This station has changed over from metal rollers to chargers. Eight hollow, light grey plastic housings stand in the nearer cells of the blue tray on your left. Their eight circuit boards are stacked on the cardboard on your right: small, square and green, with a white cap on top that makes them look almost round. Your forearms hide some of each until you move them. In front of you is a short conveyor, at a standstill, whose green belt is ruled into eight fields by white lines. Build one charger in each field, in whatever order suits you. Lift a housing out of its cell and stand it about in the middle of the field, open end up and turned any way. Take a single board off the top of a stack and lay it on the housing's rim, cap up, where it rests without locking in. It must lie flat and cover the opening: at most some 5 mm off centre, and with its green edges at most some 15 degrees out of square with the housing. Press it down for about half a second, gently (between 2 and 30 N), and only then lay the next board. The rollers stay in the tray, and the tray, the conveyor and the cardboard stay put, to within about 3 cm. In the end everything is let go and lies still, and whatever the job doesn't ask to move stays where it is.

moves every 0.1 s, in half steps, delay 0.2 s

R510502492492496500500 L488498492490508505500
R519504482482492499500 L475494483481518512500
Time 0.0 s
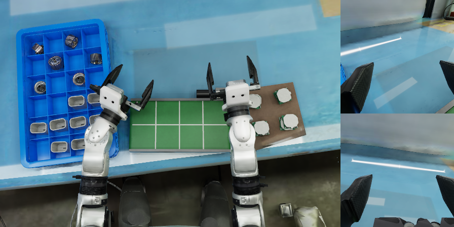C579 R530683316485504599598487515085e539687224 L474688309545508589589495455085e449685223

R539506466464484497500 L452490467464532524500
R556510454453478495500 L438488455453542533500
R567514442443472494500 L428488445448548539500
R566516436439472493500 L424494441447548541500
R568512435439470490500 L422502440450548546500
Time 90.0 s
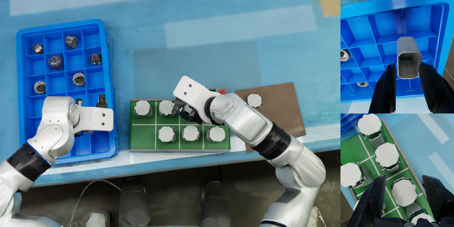C579 R506691292450582528552503585048e556652249 L445688276492600503501503400027e426634239

R618474521503572500500 L627516486
R624478521497574497500 L607534487
R614510517490574496500 L563546493
R604542514484574496500 L532552497
R580572511479572497500e494524495 L507538501
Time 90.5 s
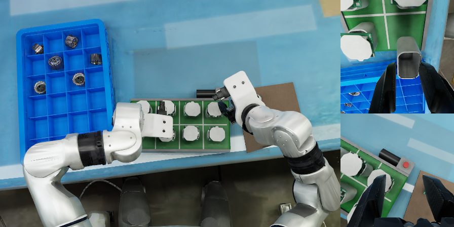C579 R532690295475582551589500545048e564658240 L474692273491600502498502400027e443639254

R563586511477572498500 L507522504
R543578507480558501500 L503506506e501496501
R534562504483544501500 L504504501e501492501
R522528506493524499500 L503502494
R512510505499510499500e489510503 L503502494
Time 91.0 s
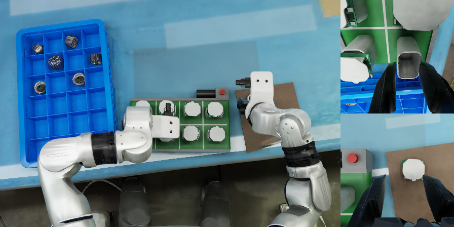C579 R547706295500591542600501498048e562663239 L476698274491600503501503400027e447644255

R506494508e493508502
R502490507
R506490505
R503494506
R500494506
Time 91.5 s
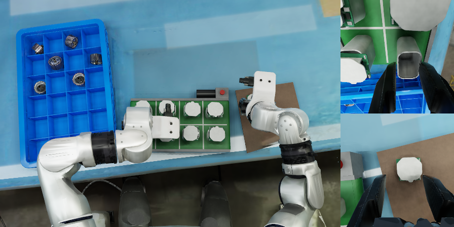C579 R549709295503592539600501490048e560665240 L476698273491600502501502400027e447643255

R502496504
R500496503
R500496503
hold
hold
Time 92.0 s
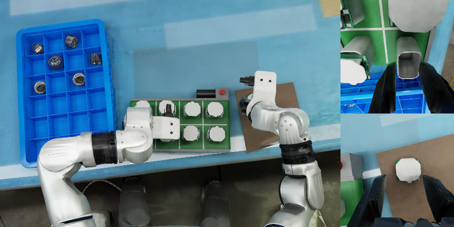C579 R549709296503592540600501490048e560665240 L476698273491600502501502400027e447643256

hold
R509502505500488500500 L499500501501502499514
R517506511500474500500 L500500500500502500510
R519522506497478497500 L496472502500500500506
R511538497496488496500 L493444502
R503536494 L459434503501490484524
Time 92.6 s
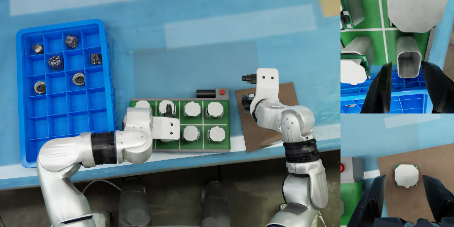C579 R550708298499591542600502498048e561663240 L477698273491600503500503400036e445642255

R501526496 L427444503497480470524
R501518496 L389462509501472455514
R500512494 L382476514505474447500
R501506496497500500477 L371482520510472444500
R498504496497500500477 L377476531519474444500
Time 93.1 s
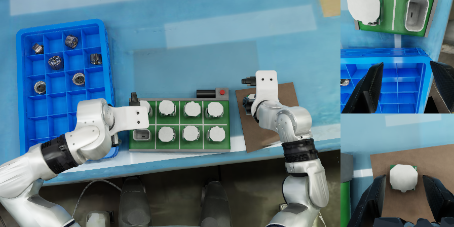C579 R551712298498591541600501502048e561663240 L460687275507600503517502401059e431636244

R498504496497500500487 L404476531519478455500
R500504494497500500493 L429478527518484465500
R498482496497496500493 L464484516510492480500
R498460496497492500493 L480490507507496490500
R485424492499470501490 L493492502
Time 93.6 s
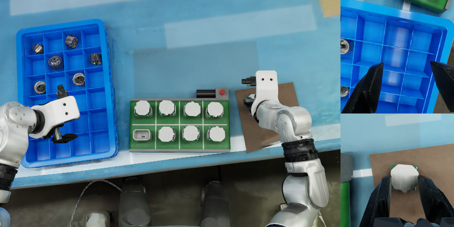C579 R551712298499591540600500502034e562661241 L436685279538591515535501406060e419636227

R473402489499450501490 L496496499
R447400476497434500504 L493498499
R429416462496430499500 L494498497
R410446453494430497490 L496498499
R399468451494430497490e495456512
